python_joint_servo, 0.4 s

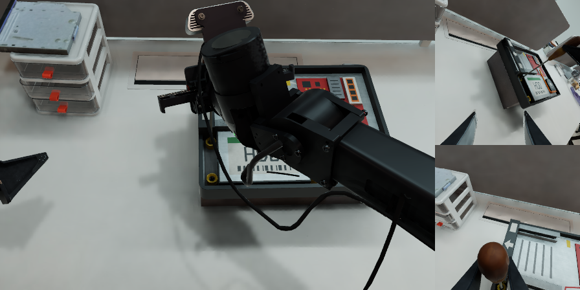R joints 45 96 86 -19 25 13, 408 -2 276, 85 26 -46, 30 -96 -1, 23. L joints 16 53 34 -8 54 -21, 297 240 213, 71 -64 -29, -31 -65 69, 44. Camera -11 -3 701, 57 -1 -82, 0 -100 2
right.servo_j([0.782, 1.676, 1.508, -0.337, 0.429, 0.226])
right.gripper.move(0.023)
left.servo_j([0.273, 0.928, 0.591, -0.145, 0.950, -0.372])
left.gripper.move(0.044)

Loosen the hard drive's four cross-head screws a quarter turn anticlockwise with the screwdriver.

right.servo_j([0.590, 1.647, 1.471, -0.322, -0.166, -0.116])
right.gripper.move(0.000)
